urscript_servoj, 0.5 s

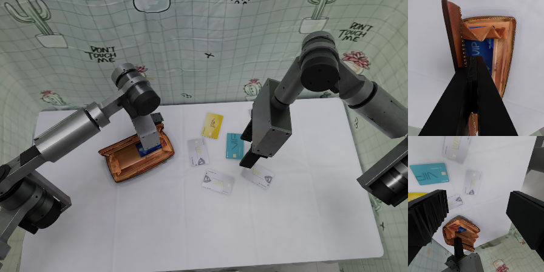R joints -23 80 -120 85 66 -106 -8, 420 -103 192, -23 28 -93, -94 16 29, 69. L joints 2 86 -38 -46 -58 96 11, 514 162 84, 0 5 -100, -92 -40 -2, 0. Camera 190 14 832, 39 -2 -92, -5 -100 0
servoj([-0.4027, 1.3942, -2.1007, 1.4779, 1.1576, -1.8460, -0.1330]) # right
rq_move(10) # right
servoj([0.0410, 1.5007, -0.6674, -0.8014, -1.0177, 1.6822, 0.1940]) # left
rq_move(255) # left

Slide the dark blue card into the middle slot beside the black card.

rq_move(9) # right
servoj([0.0286, 1.5005, -0.6637, -0.7797, -1.0172, 1.6845, 0.2005]) # left
